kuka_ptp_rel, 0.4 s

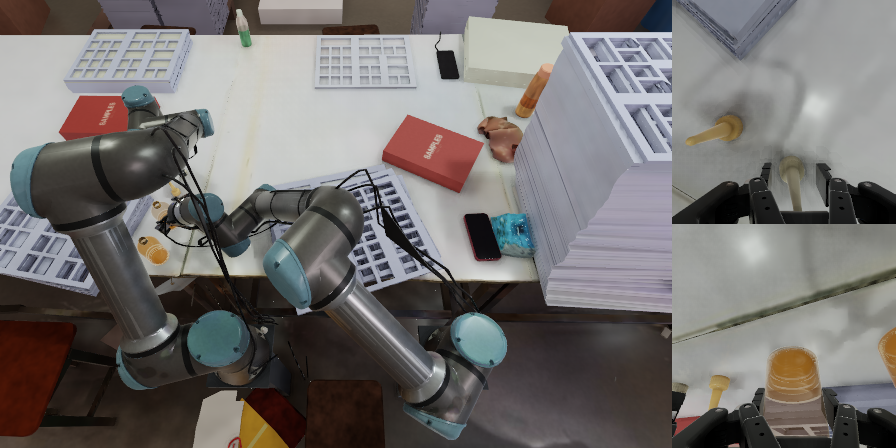R joints 144 -35 75 -179 -81 -8, 401 559 55, 31 70 -64, -91 41 0, 59. L joints 105 -56 90 -124 -90 75, 609 574 30, 1 0 -100, 87 50 1, 47. Camera -171 19 984, 51 1 -86, 1 -100 -1

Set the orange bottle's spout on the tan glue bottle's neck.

R: GRIP(20.2)
L: PTP_REL {A1 0.03, A2 0.18, A3 -0.22, A4 0.22, A5 -0.06, A6 0.02}
L: GRIP(7.9)
